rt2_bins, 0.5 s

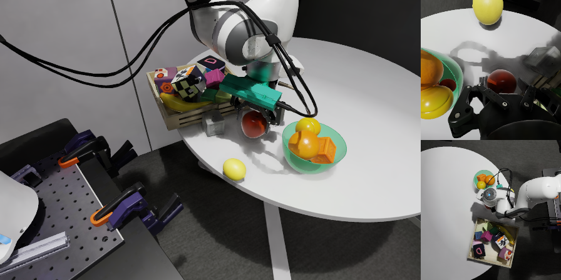R 591 -95 39, -2 0 -100, -22 98 1, 89. Camera 162 -397 498, 46 53 -71, 75 -66 1

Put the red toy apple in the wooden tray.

0 128 128 120 128 127 128 115
